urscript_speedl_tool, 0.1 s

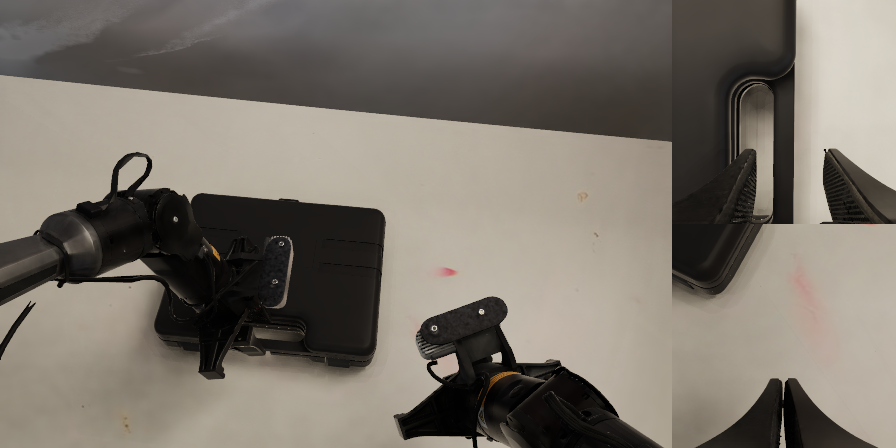R 125 626 223, -13 89 45, 94 -3 33, 0. L -91 662 301, 36 93 -7, -11 -3 -99, 33. Camera 736, 0 82 57, 100 0 0

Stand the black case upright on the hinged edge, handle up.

speedl(in_tool([-0.008, 0.015, -0.019, 0.00, 0.00, 0.00]), a=5) # right
rq_move(255) # right
speedl(in_tool([0.000, 0.000, 0.000, 0.00, 0.00, 0.00]), a=5) # left
rq_move(172) # left
